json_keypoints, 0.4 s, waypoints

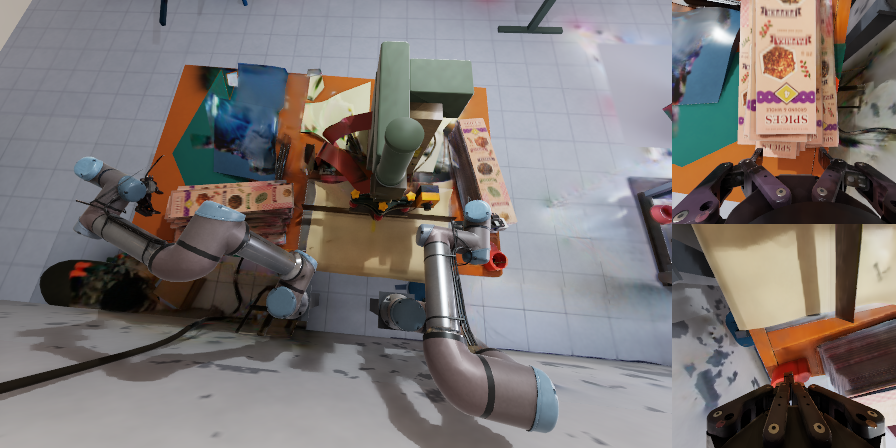R 302 -531 171, -12 -44 -89, 97 -23 -1, 1. L 362 832 220, 0 0 -100, -99 -15 0, 87. Camera 46 -2 1182, 28 6 -96, 9 -100 -3
{"right": {"points": [316.5, -478.5, 277.6, 292.4, -528.6, 170.7, 312.5, -533.5, 170.5]}, "left": {"points": [361.6, 831.4, 339.7, 308.9, 823.5, 219.6, 414.6, 840.0, 219.8]}}

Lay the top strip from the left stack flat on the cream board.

{"right": {"points": [247.5, -380.9, 364.5, 187.0, -391.0, 260.9, 202.7, -402.4, 254.8]}, "left": {"points": [361.7, 831.5, 339.7, 308.9, 823.7, 219.6, 414.7, 840.3, 219.8]}}
